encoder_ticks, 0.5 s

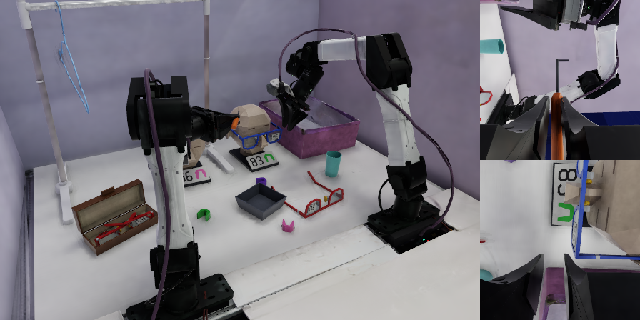R joints 6 116 104 -71 -36 -91, 406 -195 150, 3 60 -80, 99 11 12, 19. L joints -18 94 41 57 51 -93, 321 42 247, 35 -94 4, 0 5 100, 12. Camera -466 417 610, 78 -39 -49, -45 -89 1
2113,3369,3227,1241,1639,1017,19,1847,3120,2515,2692,2633,992,12

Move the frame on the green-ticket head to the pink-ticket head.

2067,3434,3310,1211,1554,994,19,1847,3120,2515,2692,2633,992,0
